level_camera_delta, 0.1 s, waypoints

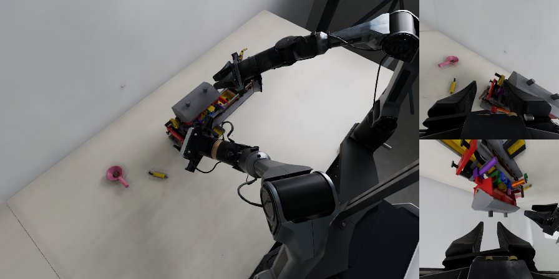R 27 594 576, -88 48 -7, 6 -3 -100, 29. L -82 642 399, -77 38 51, 35 -42 84, 56. Camera 797, 0 85 52, 100 0 0

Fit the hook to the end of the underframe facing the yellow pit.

R499500500500500500501 L496551467480491505501
